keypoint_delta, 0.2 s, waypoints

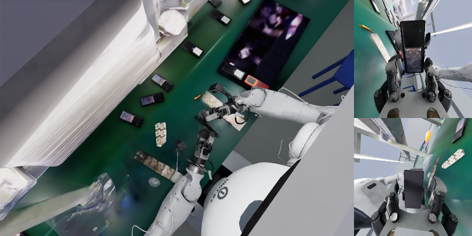R 112 775 155, -92 -11 -38, -22 95 24, 80. L 139 793 96, 34 -15 93, 21 -95 -24, 54. Camera 952, 0 98 20, 100 0 0

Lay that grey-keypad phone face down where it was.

R495499497491541511510459490 L503501501496516505503482497
